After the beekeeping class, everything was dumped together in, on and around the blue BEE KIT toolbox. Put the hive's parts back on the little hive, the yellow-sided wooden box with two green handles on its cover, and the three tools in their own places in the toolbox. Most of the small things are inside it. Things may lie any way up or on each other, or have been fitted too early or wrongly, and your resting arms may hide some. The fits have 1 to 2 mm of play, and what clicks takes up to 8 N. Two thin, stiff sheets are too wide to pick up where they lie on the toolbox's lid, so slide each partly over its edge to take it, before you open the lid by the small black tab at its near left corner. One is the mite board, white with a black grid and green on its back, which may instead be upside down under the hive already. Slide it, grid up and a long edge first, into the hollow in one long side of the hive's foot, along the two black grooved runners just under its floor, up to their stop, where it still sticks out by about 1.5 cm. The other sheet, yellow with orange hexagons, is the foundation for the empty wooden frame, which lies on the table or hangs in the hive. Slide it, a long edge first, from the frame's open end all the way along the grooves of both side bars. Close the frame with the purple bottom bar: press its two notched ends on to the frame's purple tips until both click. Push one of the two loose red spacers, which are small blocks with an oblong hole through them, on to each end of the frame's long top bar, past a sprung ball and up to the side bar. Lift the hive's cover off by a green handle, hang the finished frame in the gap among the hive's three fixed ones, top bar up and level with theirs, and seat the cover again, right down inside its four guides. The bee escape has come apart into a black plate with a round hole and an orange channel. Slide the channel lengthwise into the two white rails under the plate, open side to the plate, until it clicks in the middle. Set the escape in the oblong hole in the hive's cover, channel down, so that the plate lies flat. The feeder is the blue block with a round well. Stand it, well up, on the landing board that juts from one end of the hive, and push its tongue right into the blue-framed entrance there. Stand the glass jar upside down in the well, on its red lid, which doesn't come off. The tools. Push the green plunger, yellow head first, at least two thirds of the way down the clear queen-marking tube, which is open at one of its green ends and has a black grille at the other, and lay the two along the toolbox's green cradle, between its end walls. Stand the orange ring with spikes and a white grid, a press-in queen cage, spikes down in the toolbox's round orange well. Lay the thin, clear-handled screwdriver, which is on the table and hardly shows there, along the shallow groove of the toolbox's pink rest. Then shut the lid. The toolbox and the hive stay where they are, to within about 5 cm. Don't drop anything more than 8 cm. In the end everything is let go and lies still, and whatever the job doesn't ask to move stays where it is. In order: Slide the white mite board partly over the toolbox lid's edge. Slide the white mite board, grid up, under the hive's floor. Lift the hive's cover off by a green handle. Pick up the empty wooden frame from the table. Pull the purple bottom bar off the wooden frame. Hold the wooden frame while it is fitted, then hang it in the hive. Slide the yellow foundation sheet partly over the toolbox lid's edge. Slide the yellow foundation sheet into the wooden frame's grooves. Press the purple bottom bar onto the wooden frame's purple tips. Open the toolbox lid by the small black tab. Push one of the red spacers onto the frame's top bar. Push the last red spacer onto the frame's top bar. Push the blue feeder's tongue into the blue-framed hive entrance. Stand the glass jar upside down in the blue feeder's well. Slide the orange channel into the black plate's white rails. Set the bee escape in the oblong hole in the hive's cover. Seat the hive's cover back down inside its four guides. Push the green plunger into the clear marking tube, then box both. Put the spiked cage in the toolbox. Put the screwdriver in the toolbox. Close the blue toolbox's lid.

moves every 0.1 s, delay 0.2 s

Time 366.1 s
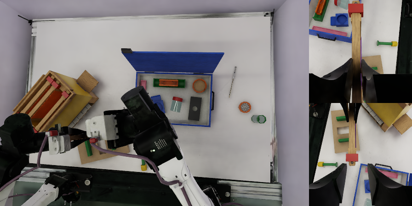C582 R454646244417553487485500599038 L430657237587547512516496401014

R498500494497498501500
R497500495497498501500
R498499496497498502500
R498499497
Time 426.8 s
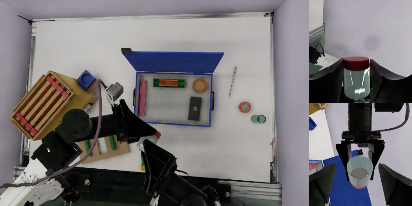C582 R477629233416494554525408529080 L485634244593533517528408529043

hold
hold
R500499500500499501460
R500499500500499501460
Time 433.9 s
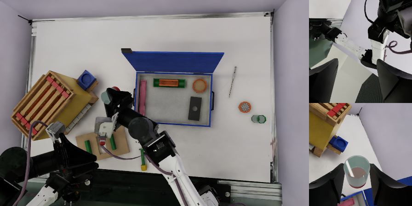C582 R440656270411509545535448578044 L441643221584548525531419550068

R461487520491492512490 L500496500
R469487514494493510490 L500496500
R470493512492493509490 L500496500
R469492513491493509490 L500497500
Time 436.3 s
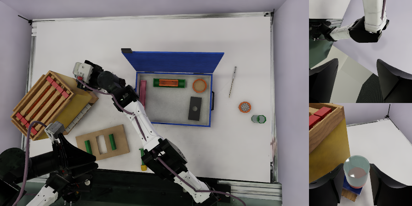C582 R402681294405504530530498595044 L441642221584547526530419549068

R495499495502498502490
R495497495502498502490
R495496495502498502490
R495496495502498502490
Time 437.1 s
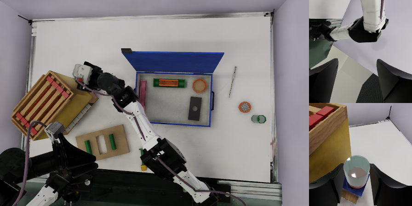C582 R401681293404502529529497596044 L441642221584547526530418549068

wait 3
R501502500
R500504501
R500506500
R500509500
R499510500499499499490
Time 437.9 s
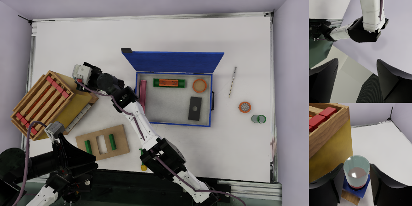C582 R400682293404502528528498596044 L441642221584547526530418549068

R499511500
R499508500
R500503500
R500498500
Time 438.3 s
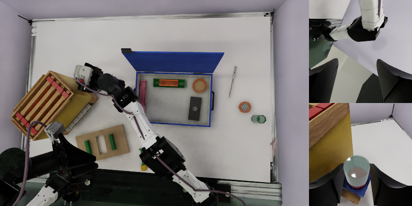C582 R400685293404503528528498596044 L441642221584547526530418549068

R500496500
R500496500
R500496500
R500496500
R500496500
R500496500
R500496500
R500497500
R500497500
R500497500
R500497500
R500498500
R500500500
R500501501
R500504500
R500506500
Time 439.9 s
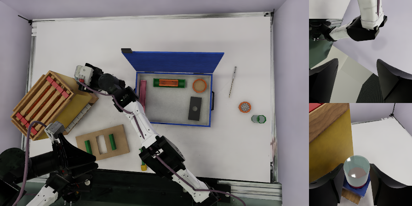C582 R400686293404503527527498596044 L441642221584547526530418549068

R500509500
R500513500
R500516500
R500518500
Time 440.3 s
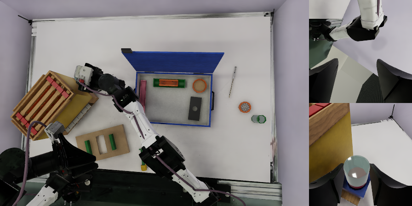C582 R400685293404502527527497596044 L441642221584547526530418549068

R500518500
R500518500
R500519500498500498490
R500519500497500498490
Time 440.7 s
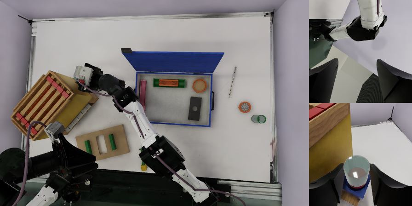C582 R400684293404500527527497596044 L441642221584547526530418549068

R500519500497500498490
R500519500497500497490
R501513499
R501511500498500498490
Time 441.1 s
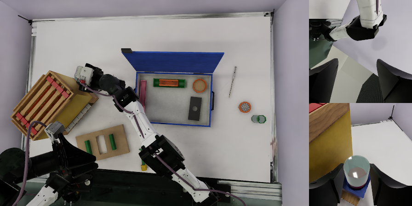C582 R400686293404501527527497596044 L441642221584547526530418549068

R501511500498500498490
R501510500498501498490
R501510500498501498490
R501510500498500498490
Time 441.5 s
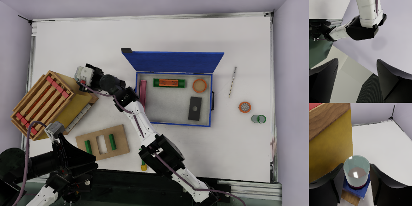C582 R399686293404500527527496596044 L441642221584547526530418549068

R501510500497500497490
R500510499497500497490
R500509500497500497490
R501509500497500497490
R500509499497500498490
R500509499497500498490
R500508499497500498490
R500508500498500498490
R500507500
R500507500
R500507500
R500507500
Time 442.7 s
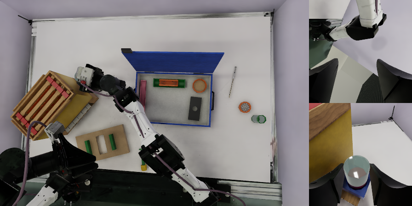C582 R400686293404500527527496596044 L441642221584547526530418549068

R501507500
R500507499
R500507499
R500507500
R501507500
R500507500
R501508499
R501509500
R502510500
R502511500498499499490
R502511500
R502511500
R502511501
R502505501
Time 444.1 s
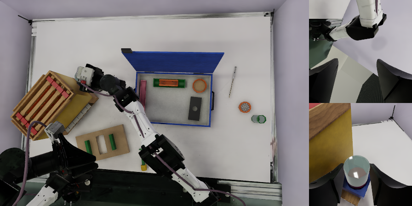C582 R400688292404501527527497596044 L441642221584547526530418549068

R501502501
R502502501
R501502501
R501503501
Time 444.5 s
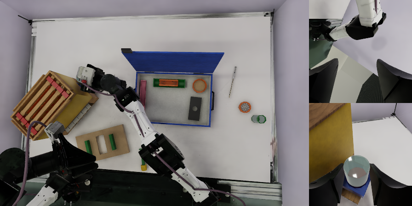C582 R400689292403502526526498597044 L441642221584547526530418549068

R501502501
R501502501
R501502500
R500502500
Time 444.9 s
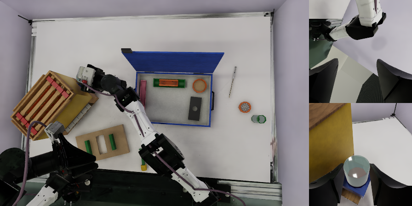C582 R400689292403501526526498597044 L441642221584547526530418549068

R500502500
R500502500
R500502500
R500502500500500499518
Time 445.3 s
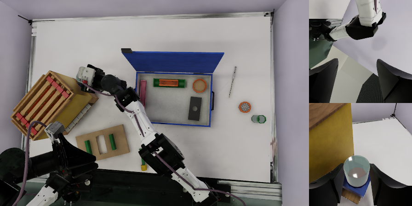C582 R400689292403501526526498597044 L441642221584547526530418549068

R500502500500500499518
R502501500500500499517
R504485501503500502500
R506476501504501503500
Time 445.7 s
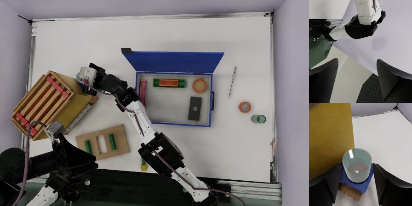C582 R400693292404505526526501597058 L441642221584547526530418549068

R507476500503500503500
R508475498503500503500
R510473498502500503500
R513473498
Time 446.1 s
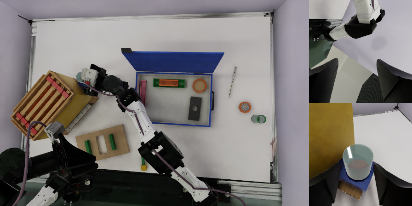C582 R400696291403504525525499597060 L441642221584547526530418549068

R514472498
R515471499
R515471499
R515471500502500502500
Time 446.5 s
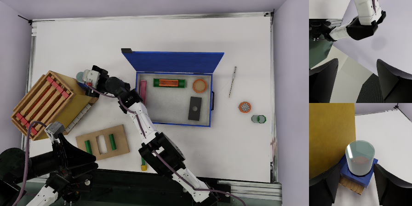C582 R403695290403504526526499597060 L441642221584547526530418549068

R515471500502501502500
R515469500502500503500
R509456500506500506500
R505449501509499507500
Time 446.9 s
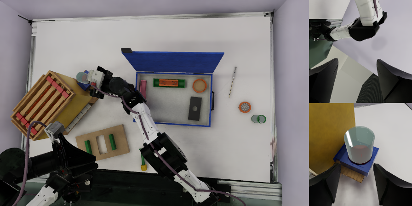C582 R407700289404509526526503596060 L441642221584547526530418549068

R503447502510500507500
R499437504513499510500
R497430505515499511500
R496428506516499512500
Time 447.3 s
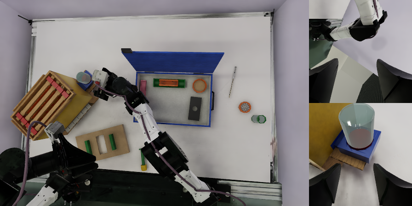C582 R409706288405516525527509596060 L441642221584547526530418549068

R496429506516499512500
R497431506515500512500
R497439506514500511500
R497456505511500508500
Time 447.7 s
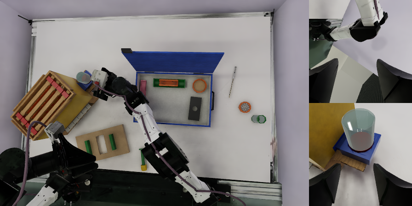C582 R409702288404513525526507596060 L441642221584547526530418549068

R498477504506500505500
R499499502
R500511500
R500514500497501498500
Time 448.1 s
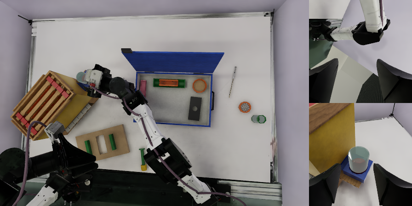C582 R408685289403501526526497597060 L441642221584547526530418549068

R500514500497501498500
R500514500497500498500
R500513500497500498500
R500513499497500498500
R500513500497500498500
R500513500497500498500
R500513500497500498500
R500512500498500498500
R500509500
R500505499
